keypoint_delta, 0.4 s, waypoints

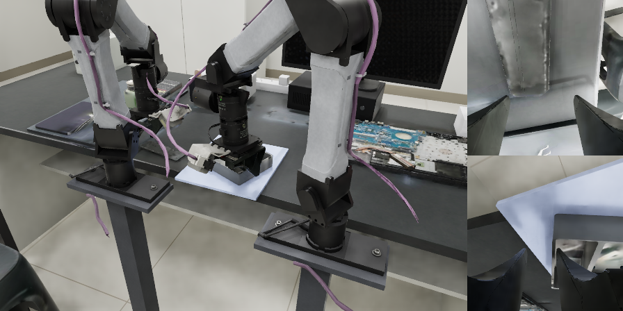R 34 446 676, 7 100 -5, -69 9 72, 30. L -247 460 860, 4 99 -12, -57 -7 -82, 66. Camera 491, 0 52 86, 100 0 0

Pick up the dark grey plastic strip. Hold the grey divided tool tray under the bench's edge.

R494432505491503507485497513 L502433509497506510503498518
